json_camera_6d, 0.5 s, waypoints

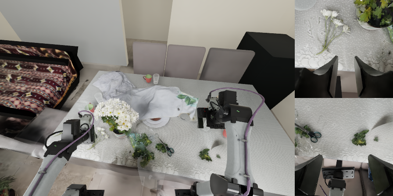R 320 151 659, 0 26 97, 100 3 -1, 87. L -325 229 736, 10 -4 99, 100 -1 -10, 30. Camera 893, 1 -68 -73
{"right": {"position": [0.320, 0.151, 0.659], "rotation": [0.033, -0.966, 0.255, 0.999, 0.031, -0.013], "gripper": 0.087}, "left": {"position": [-0.325, 0.229, 0.736], "rotation": [-0.014, -0.999, -0.043, 0.995, -0.010, -0.099], "gripper": 0.030}}

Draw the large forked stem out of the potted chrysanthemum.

{"right": {"position": [0.320, 0.151, 0.659], "rotation": [0.033, -0.966, 0.255, 0.999, 0.031, -0.013], "gripper": 0.087}, "left": {"position": [-0.275, 0.226, 0.790], "rotation": [-0.121, -0.883, -0.453, 0.983, -0.045, -0.175], "gripper": 0.029}}
